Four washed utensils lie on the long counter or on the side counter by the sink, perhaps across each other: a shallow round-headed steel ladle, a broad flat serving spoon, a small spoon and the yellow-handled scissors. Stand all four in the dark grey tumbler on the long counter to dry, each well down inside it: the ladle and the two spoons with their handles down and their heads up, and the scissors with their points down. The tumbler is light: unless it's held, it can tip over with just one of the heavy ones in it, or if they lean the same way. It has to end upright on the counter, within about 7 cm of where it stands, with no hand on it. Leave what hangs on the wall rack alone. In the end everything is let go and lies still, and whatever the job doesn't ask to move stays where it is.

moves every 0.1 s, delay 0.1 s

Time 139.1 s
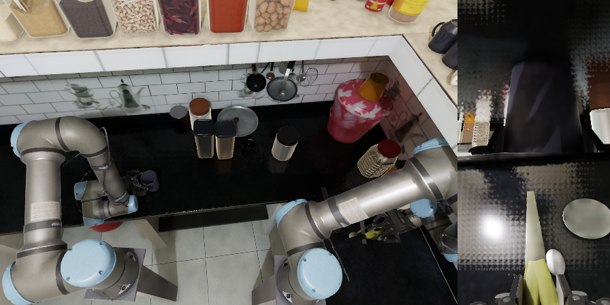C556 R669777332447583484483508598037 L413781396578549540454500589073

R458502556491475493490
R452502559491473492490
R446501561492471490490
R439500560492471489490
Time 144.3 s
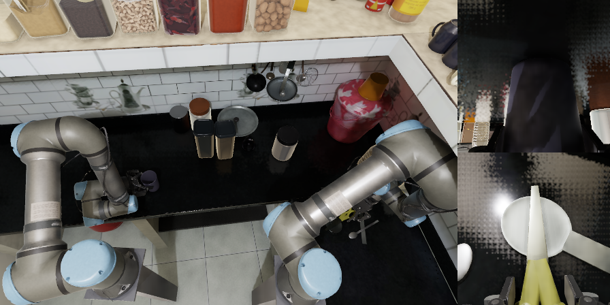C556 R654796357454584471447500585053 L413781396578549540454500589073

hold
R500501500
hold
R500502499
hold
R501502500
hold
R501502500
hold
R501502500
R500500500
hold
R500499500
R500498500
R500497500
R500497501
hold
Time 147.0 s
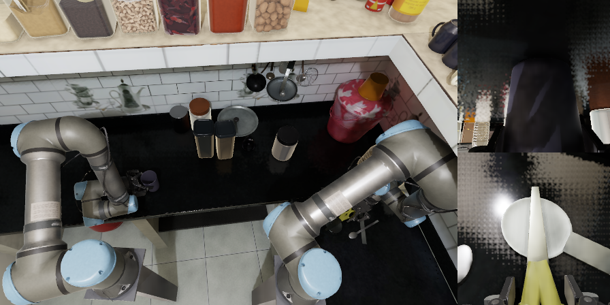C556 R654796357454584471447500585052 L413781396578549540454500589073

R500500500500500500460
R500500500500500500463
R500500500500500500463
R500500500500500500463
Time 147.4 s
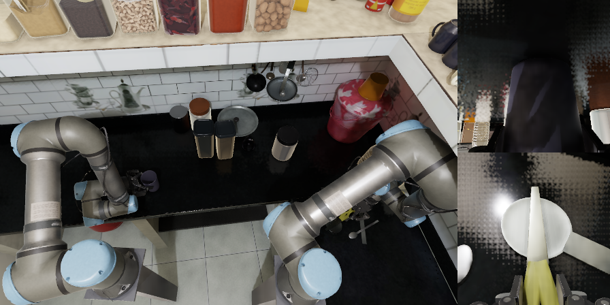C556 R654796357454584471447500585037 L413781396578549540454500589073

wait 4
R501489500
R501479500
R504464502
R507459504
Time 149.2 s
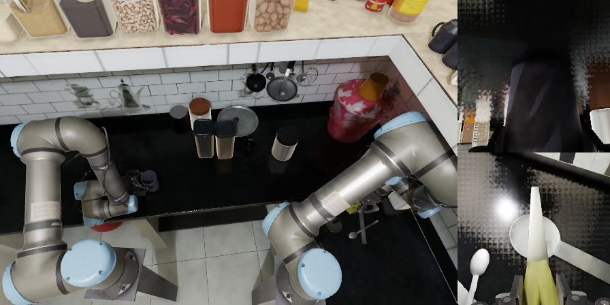C556 R655778360455584470445500583037 L413781396578549540454500589073

R465501534498484493490
R454501540498480491490
R445500545498477489490
R436499548499474488490
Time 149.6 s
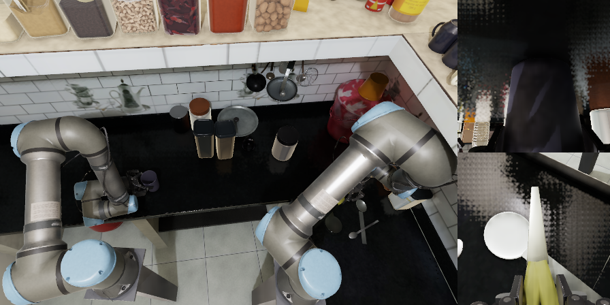C556 R643778373471586459429509570037 L413781396578549540454500589073

R428497548500473487490
R419496547501471486490
R410495544502470485490
R403493540504469485490
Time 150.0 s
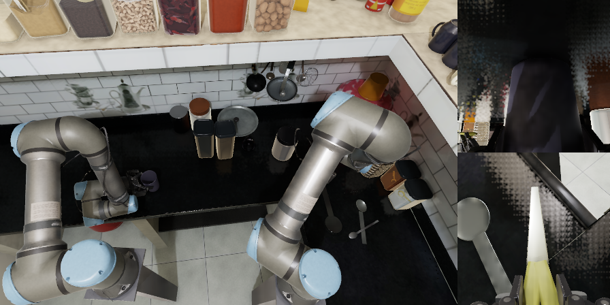C556 R617777392501589454412522541037 L413781396578549540454500589073

R397491534505469486490
R393489526507469486490
R390488518508469487490
R390487509510470488490
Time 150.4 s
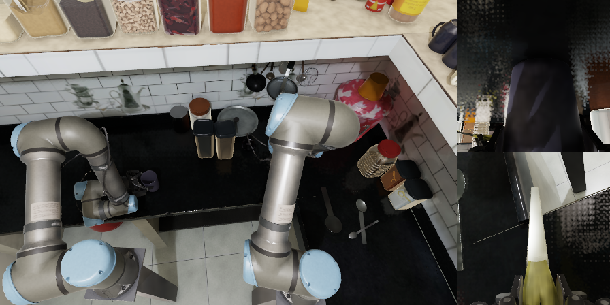C556 R580774405533588466408538507037 L413781396578549540454500589073

R391485501510471489490
R395485493511473491490
R401484486511475492490
R411485481511478494490
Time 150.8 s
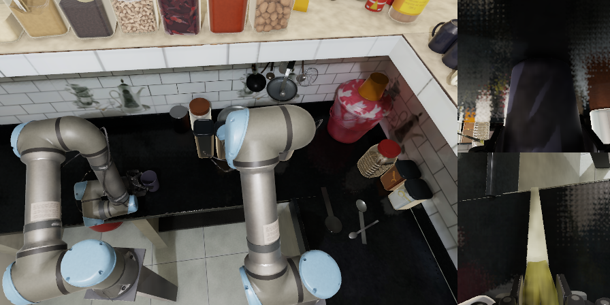C556 R541769407553585493416551481037 L413781396578549540454500589073

R421486478510480495490
R433488477509483497490
R446490478507486498490
R461492483505490498490
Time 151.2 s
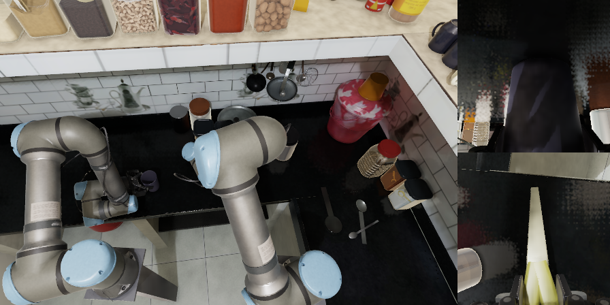C556 R515765401557581514425558469037 L413781396578549540454500589073

R477495489503494499490
R490497495502498499490
R497499499
hold
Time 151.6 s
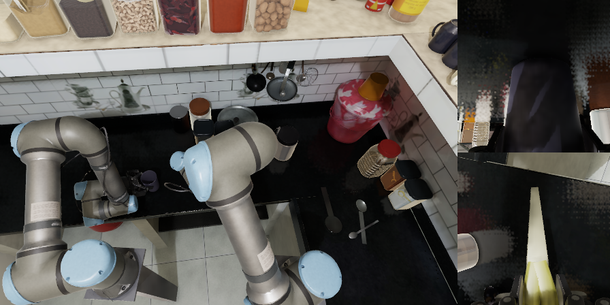C556 R505762397557579524429561465037 L413781396578549540454500589073

hold
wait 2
R494501501501499502490
R477500505503498508490
R451498511507497516490
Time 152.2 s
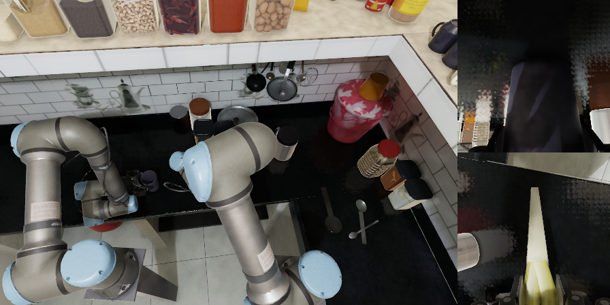C556 R503762398555580525428561466037 L413781396578549540454500589073

R425493515510495524490
R403484517513493530490
R388474513514490534490
R378461508514487536490
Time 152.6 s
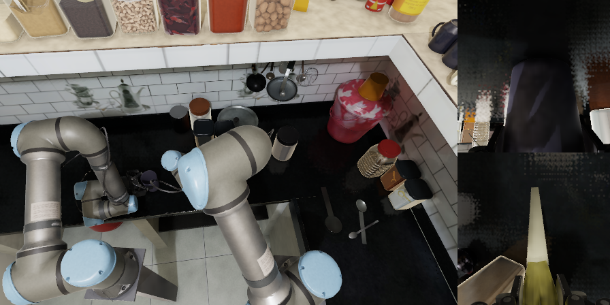C556 R476759404528587540415542468036 L413781396578549540454500589073

R376450499514485537490
R382442491513483536490
R394438482512483533490
R412441478510484528490
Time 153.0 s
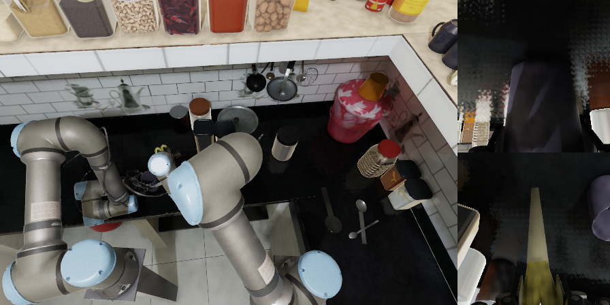C556 R432741405480580557411509456036 L413781396578549540454500589073

R433451478508487521490
R459467485505492513490
R482486493502496506490
R496497498
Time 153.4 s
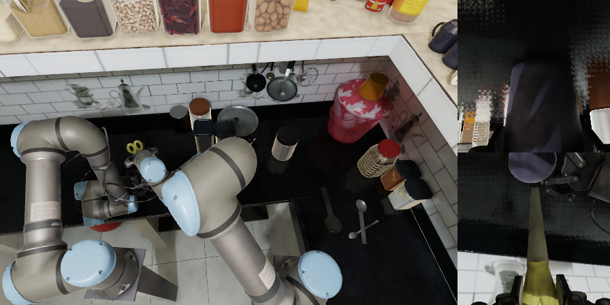C556 R410725399454566559418494443036 L413781396578549540454500589073

hold
hold
hold
R502506500
R502512500
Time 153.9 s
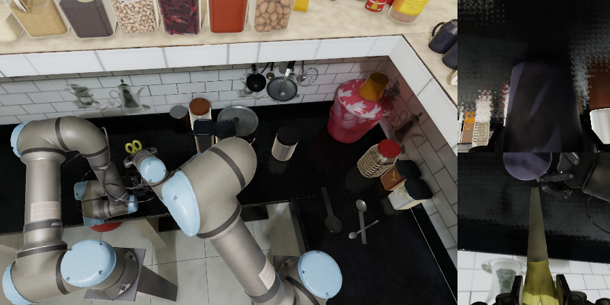C556 R409724399453565559418493443036 L413781396578549540454500589073

R503517500
R503517500
R503516500499500499490
R502517500
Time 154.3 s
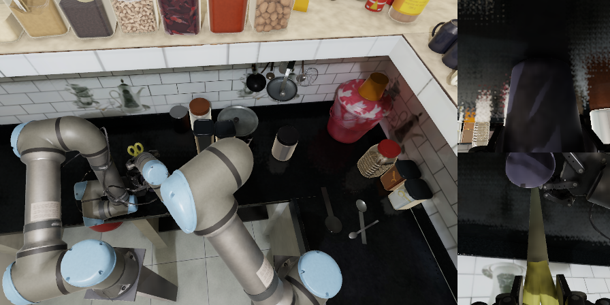C556 R410729399453565559418493443036 L413781396578549540454500589073

R501517501
R501517502
R501512501499500500490
R501512501
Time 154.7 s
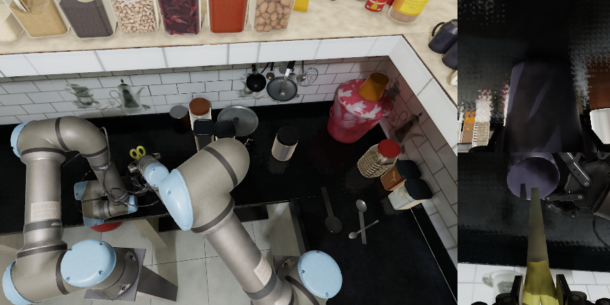C556 R411736399453567558418493443036 L413781396578549540454500589073

R500513502498500499490
R499516503497500499490
R499514502
R499515502498501500490
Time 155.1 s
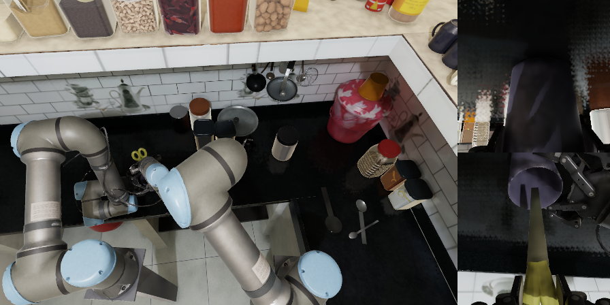C556 R411740400454569556418492443036 L413781396578549540454500589073

R500515502498501500490
R499516503497501500490
R500514502
R499515502498500499490
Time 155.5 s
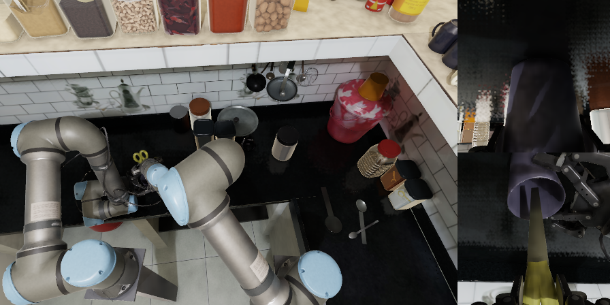C556 R411746400454570555418490444036 L413781396578549540454500589073

R500515502498500499490
R499517502497500499490
R500512502
R500512502497500500490
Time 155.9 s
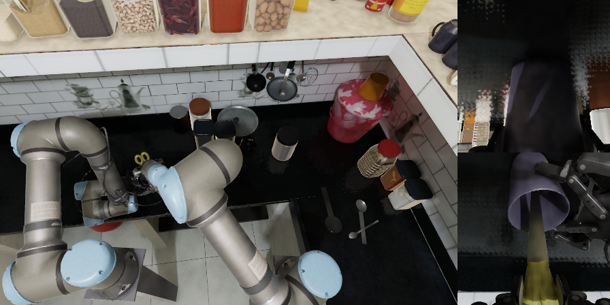C556 R411751401455572553418489444036 L413781396578549540454500589073

R500512502497500500490
R500513502497501500490
R499513501497501499490
R499514502497501499490
